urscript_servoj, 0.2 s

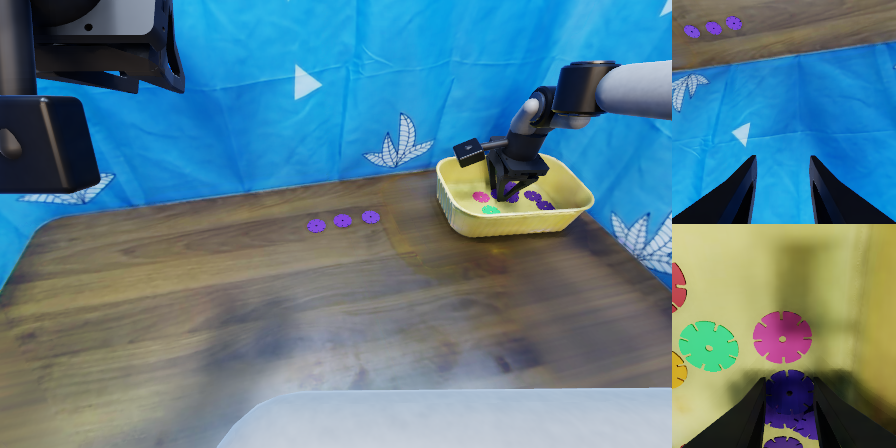R joints -77 44 -79 -75 7 18 -67, 553 -263 15, 1 0 -100, 100 3 1, 30. L joints -109 103 -64 -136 -20 -55 -57, 321 196 325, 60 0 -80, 0 100 0, 33. Torso joints 431. Base. Camera 65 59 429, 70 -1 -72, -1 -100 0
servoj([-1.3372, 0.7719, -1.3858, -1.3051, 0.1204, 0.3174, -1.1609]) # right
rq_move(171) # right
servoj([-1.8966, 1.7973, -1.1100, -2.3798, -0.3518, -0.9660, -0.9976]) # left
rq_move(161) # left
set_torso([0.431])
set_base([0.000, 0.000, 0.0000])

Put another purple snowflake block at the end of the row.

servoj([-1.3383, 0.7722, -1.3859, -1.3080, 0.1247, 0.3191, -1.1609]) # right
rq_move(185) # right
rq_move(157) # left
set_base([0.000, 0.000, 0.0001])
